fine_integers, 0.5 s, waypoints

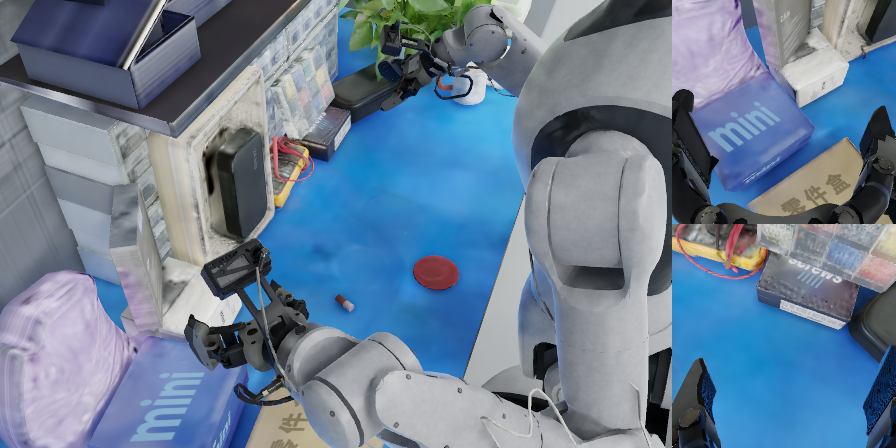R 471 -316 169, 75 29 -59, 42 -90 10, 108. L 355 407 312, 87 -33 -37, -37 -93 -3, 107. Camera 13 801 955, 32 -64 -70, -89 -45 0
47135,-31599,16894,-26301,-6518,-13614,10763,35480,40721,31226,24120,-4887,16362,10713

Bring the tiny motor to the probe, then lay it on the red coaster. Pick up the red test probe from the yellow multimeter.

51443,-23759,15830,-24548,-15607,-12167,7218,34598,28204,22335,27655,-5338,10787,7133
